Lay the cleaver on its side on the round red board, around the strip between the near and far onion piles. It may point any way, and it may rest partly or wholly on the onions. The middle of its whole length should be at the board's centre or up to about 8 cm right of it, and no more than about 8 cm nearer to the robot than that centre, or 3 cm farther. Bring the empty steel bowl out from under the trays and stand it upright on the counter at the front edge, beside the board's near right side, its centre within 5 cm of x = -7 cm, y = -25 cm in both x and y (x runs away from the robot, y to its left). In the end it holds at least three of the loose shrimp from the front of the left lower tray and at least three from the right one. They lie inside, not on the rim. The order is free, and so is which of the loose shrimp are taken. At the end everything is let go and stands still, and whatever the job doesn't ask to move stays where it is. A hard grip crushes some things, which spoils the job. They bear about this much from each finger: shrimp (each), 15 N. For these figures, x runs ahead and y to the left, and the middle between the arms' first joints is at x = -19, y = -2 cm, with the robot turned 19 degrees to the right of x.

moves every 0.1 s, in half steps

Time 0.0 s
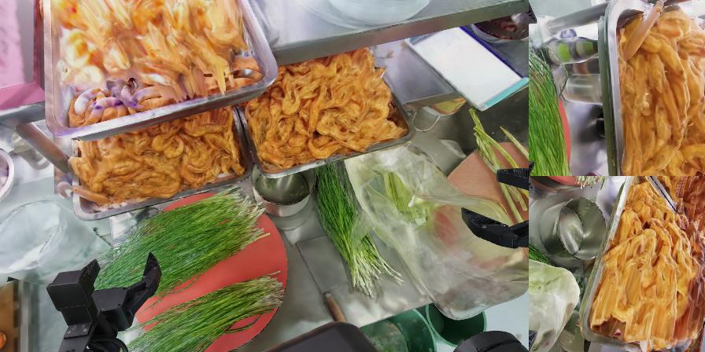C564 R591641313447558562575498566103e609653212 L428675290490556582599498514103e435662164

R494528483
R489554467
R480588446
R476606435e395490367
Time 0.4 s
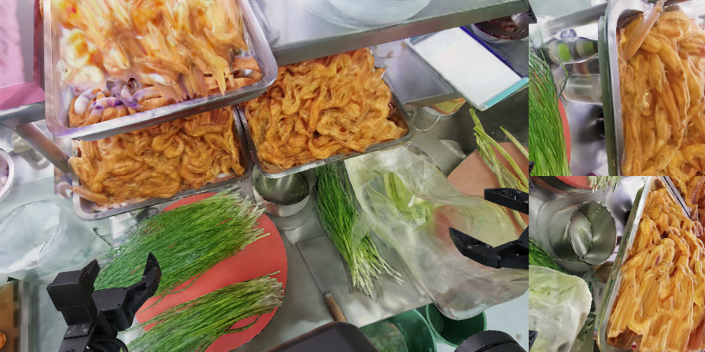C564 R588653306447557563574496567103e598653198 L428675290490556582599498514103e435662164

R472616425e432414328
R476620421494502502500
R477628411488504500500
R469630406486506500500e521334413
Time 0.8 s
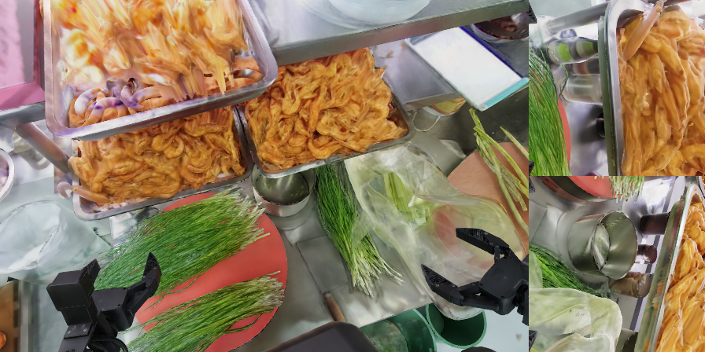C564 R583675294449557565576495565103e593630170 L428675290490556582599498514103e435662164

R460624407486508500500e511374450
R454620408486508500500
R447612413487510501500
R444606419488514500500e495462489
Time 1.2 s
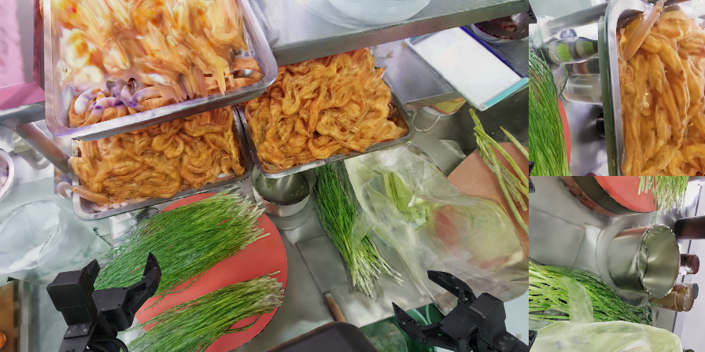C564 R575698278456562565581497559103e592614163 L428675290490556582599498514103e435662164

R442604419487516499500e500472493
R439604418486516500500
R438600421488516500500
R440596427490518499500e493516500
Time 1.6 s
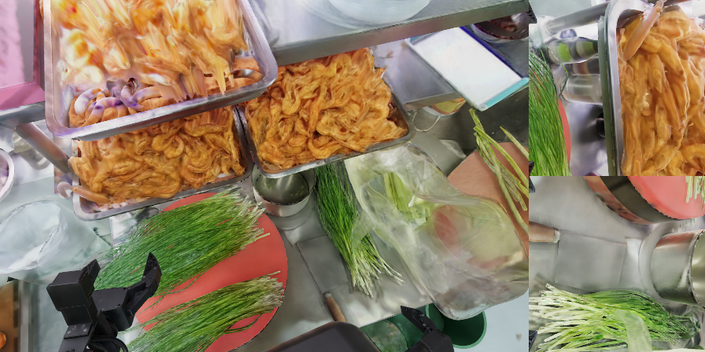C564 R565719262466568565588498548103e589612161 L428675290490556582599498514103e435662164

R448578440491514501500e506516506
R455558455492508503500
R474530478
R490508495e507504503
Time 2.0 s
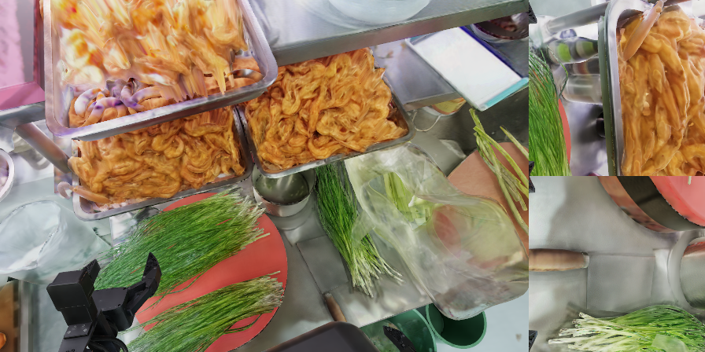C564 R559729255469571563590500543103e589615162 L428675290490556582599498514103e435662164

Re512498504
hold
hold
hold
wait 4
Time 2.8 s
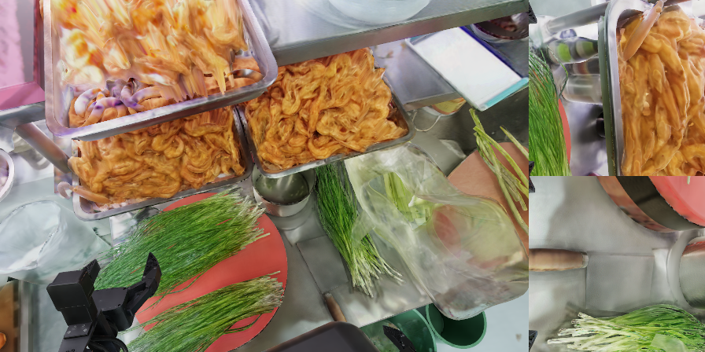C564 R558729255469571564590500543103e590617163 L428675290490556582599498514103e435662164

R491522515509500504486
R483546530519500507486
R474570545526500512467e517610553
R469580555530502514473e514634579
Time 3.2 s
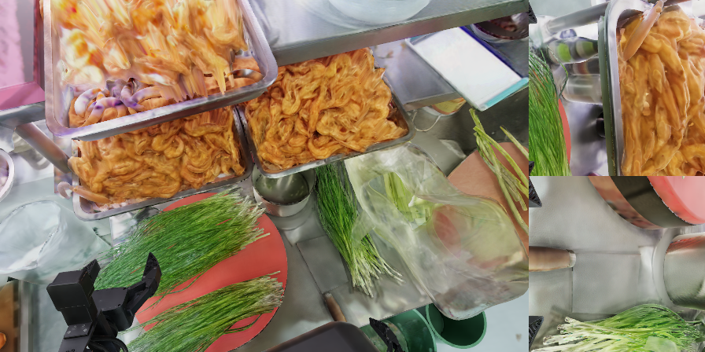C564 R555738261466558574591500542080e590630169 L428675290490556582599498514103e435662164

R469576548526498512471
R470566542521498511483
R481552533511500507488
R484542527507500503494e507552560
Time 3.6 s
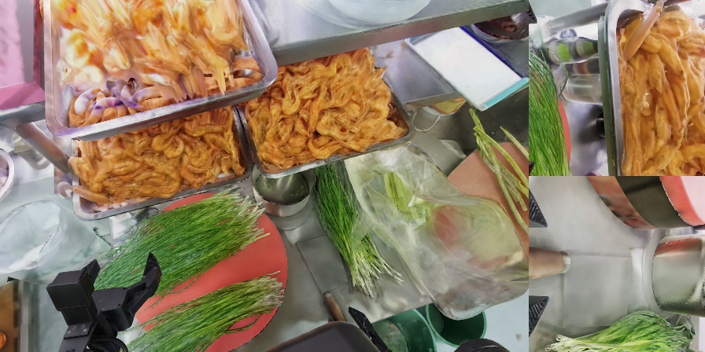C564 R551749268463546581591500542057e588649182 L428675290490556582599498514103e435662164

R488534522e518538555
R487534517
R490518511500498500460
R495506508500500500460
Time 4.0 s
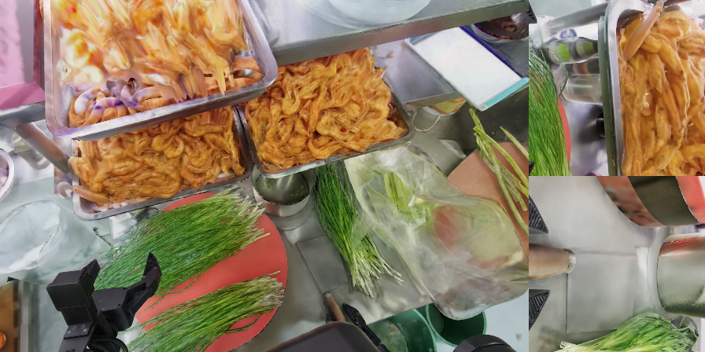C564 R550754271462545581590499543040e589654189 L428675290490556582599498514103e435662164

R497500502498500501460
R498500501498500501468
R497500499500500500468
R497502499500500500468
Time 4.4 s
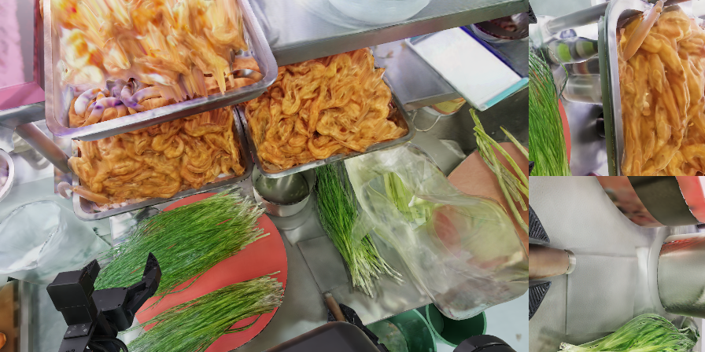C564 R550754271462546581590500543032e589654189 L428675290490556582599498514103e435662164

hold
hold
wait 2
R496480498492498517490
R492460495483496537490
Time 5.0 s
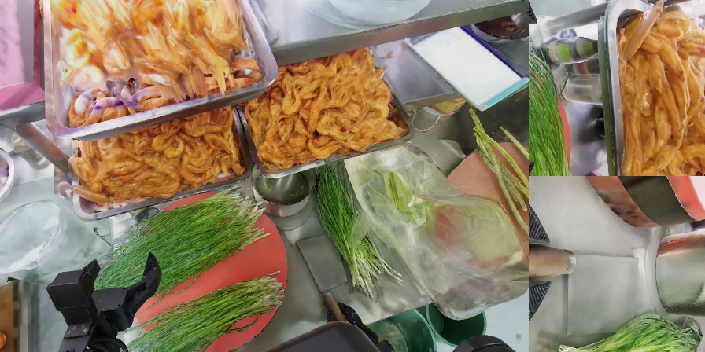C564 R549752271458546578590511542032e592652189 L428675290490556582599498514103e435662164

R490436492475492554490
R486420490469490567490e592446511
R486416490467488571490e589448522
R485418491467488571490
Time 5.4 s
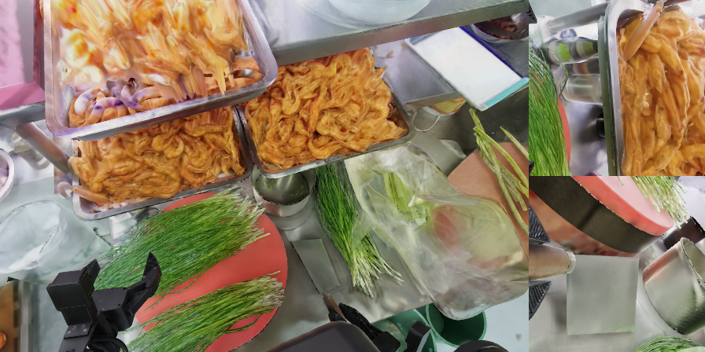C564 R546738269433536565569562537032e607642190 L428675290490556582599498514103e435662164

R492404498467494571490
R499392503465496569490
R499372503469496560490
R499360503475498551490
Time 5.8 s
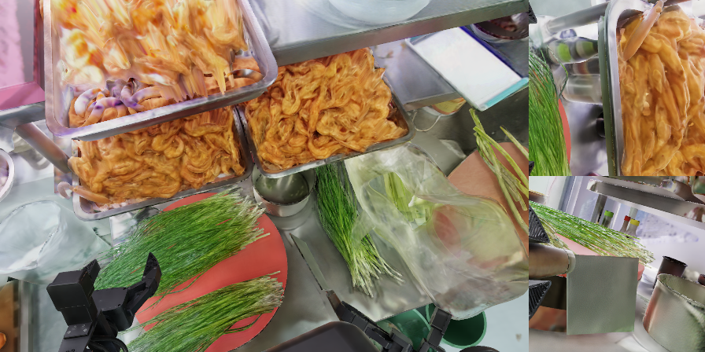C564 R545715269420515558530594517032e620631195 L428675290490556582599498514103e435662164

R497354499486498530490e544406491
R498356497495496510490e534392479
R466374514502486503490
R427398527506474498490
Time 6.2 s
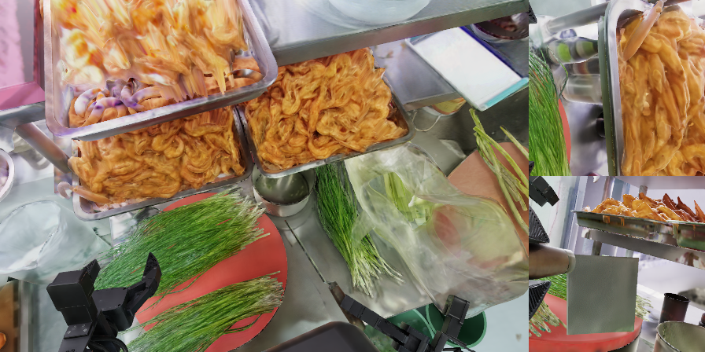C564 R540690270415511551521597514032e628616198 L428675290490556582599498514103e435662164

R391432545511466498490
R374462551512460500490
R366472558513458499490
R364470562516458499490e480604619
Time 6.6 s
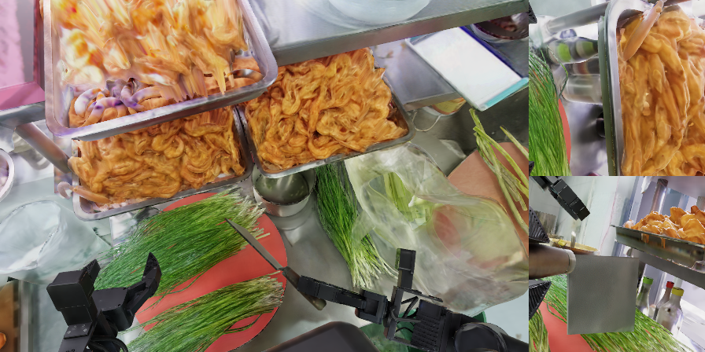C564 R515685278404512526518596523032e631627217 L428675290490556582599498514103e435662164

R371480555530458491490e462604609
R377490552541460483490
R412506529558472475490
R444518509573482470490
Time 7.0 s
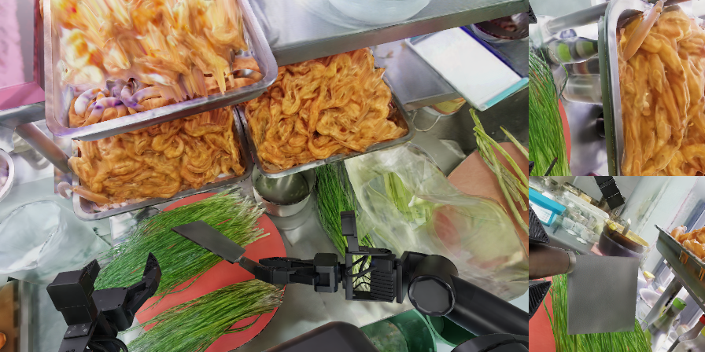C564 R495689285404525508525577559032e623642233 L428675290490556582599498514103e435662164

R463534490572492469490
R468540490572496471490
R476550489570500472490e477528460
R480556491570502472490e474530455
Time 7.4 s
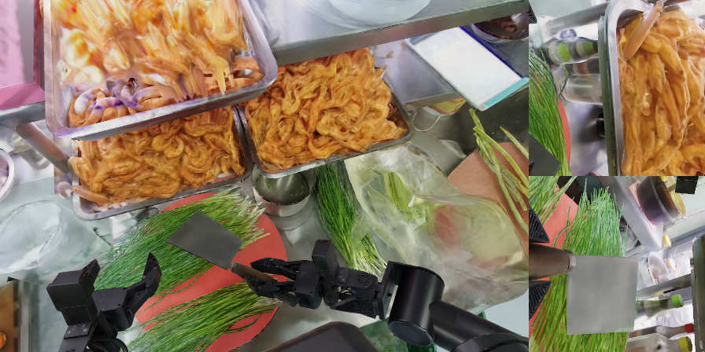C564 R491701284412541524537526589032e620646229 L428675290490556582599498514103e435662164

R486552490552502481490
R489548490536500487490
R494546499522502493490
R494540502510502501490
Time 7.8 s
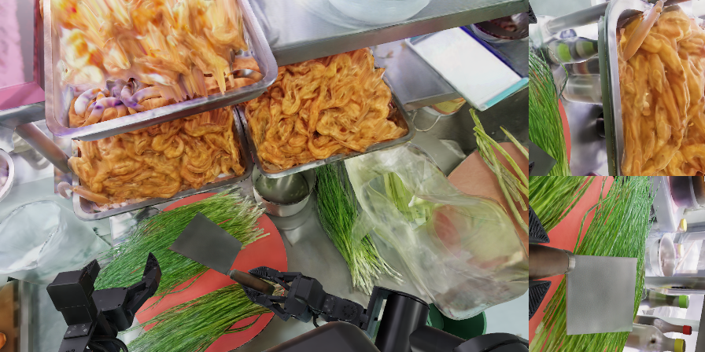C564 R490712283416543534538501592032e616651225 L428675290490556582599498514103e435662164

R498522504
R498502504
R499496503
R499496503
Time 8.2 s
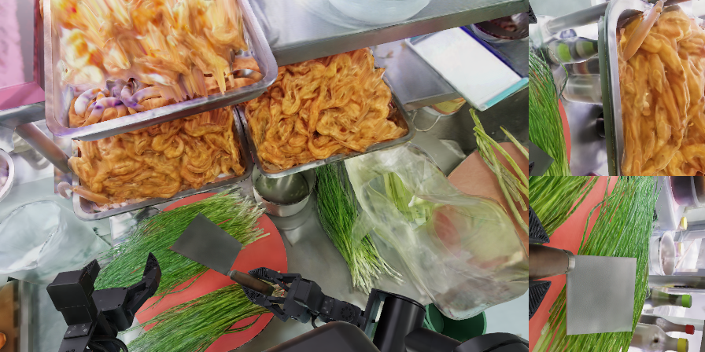C564 R490714283416542535539500592032e615652225 L428675290490556582599498514103e435662164

R499496503
R499496503
R499496503
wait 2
R498496501500500500514
R498494501500500500510
R508462497500500500508
R519438493
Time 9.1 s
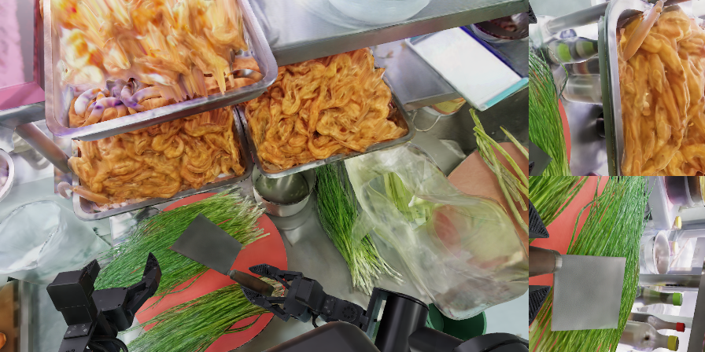C564 R490708283416541536539500592040e616650224 L428675290490556582599498514103e435662164

R548436520497518499500
R574448546494536502500
R596484570492550503500e511474434
R604510586492560505500e483498416
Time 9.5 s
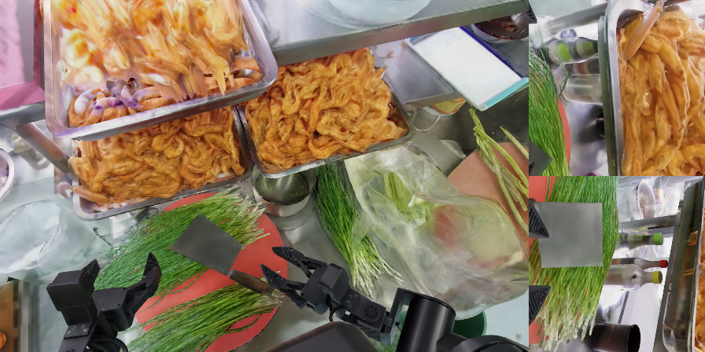C564 R505698296428539557564504577040e621643218 L428675290490556582599498514103e435662164

R611524593487568506500
R609524594487568506500
R605520595490566506500
R605522595490566506500e418550448
